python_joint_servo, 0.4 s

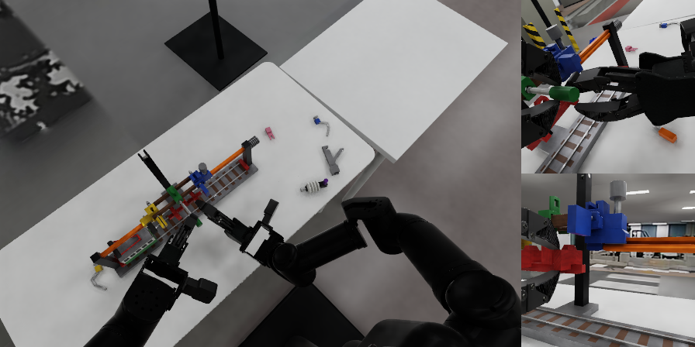R joints 146 -153 -93 -86 -157 -51 36, 580 -60 116, 98 22 -3, -2 -2 -100, 27. L joints -105 26 -144 -102 -7 12 9, 539 -11 179, 46 -65 -60, 2 69 -73, 17. Camera 242 6 1053, 28 -27 -92, -69 -72 0
right.servo_j([2.547, -2.664, -1.628, -1.503, -2.748, -0.891, 0.633])
right.gripper.move(0.027)
left.servo_j([-1.827, 0.448, -2.521, -1.782, -0.117, 0.214, 0.164])
left.gripper.move(0.017)

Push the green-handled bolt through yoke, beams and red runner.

right.servo_j([2.540, -2.679, -1.657, -1.473, -2.729, -0.868, 0.601])
right.gripper.move(0.000)
left.gripper.move(0.000)
